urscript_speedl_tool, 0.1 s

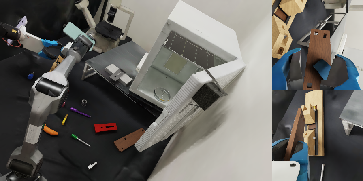R -140 678 831, -23 76 60, 94 33 -7, 10. L -187 671 849, 69 47 55, 36 -88 31, 60. Camera 867, 26 66 71, 93 -37 0

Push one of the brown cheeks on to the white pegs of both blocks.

speedl(in_tool([0.000, 0.000, 0.000, 0.00, 0.00, 0.00]), a=5) # right
rq_move(255) # right
speedl(in_tool([0.041, -0.129, -0.010, 0.38, 0.19, -0.22]), a=5) # left
rq_move(201) # left
